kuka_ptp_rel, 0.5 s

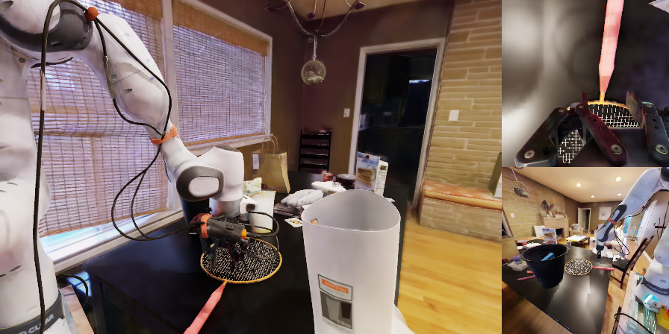R joints -19 2 6 -150 6 151 -48, 415 -91 101, -2 6 -100, -51 86 6, 54. Camera 8 -600 539, 70 68 -22, 70 -71 1

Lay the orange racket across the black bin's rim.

PTP_REL {A1 0.31, A2 1.02, A3 -0.13, A4 -2.01, A5 -0.22, A6 3.17, A7 1.71}
GRIP(54.1)
